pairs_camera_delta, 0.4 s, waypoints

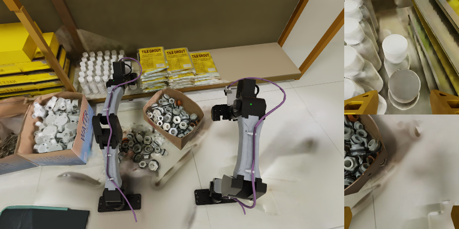R 238 -3 794, -4 8 100, 100 -5 4, 93. L -250 -226 1079, 5 -37 93, 100 5 -4, 47. Camera 968, 0 -56 -83

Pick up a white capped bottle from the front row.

L: position x=+4 y=-7 z=+14 rotation rx=+0.1 ry=+0.2 rz=+0.3 grip=-1
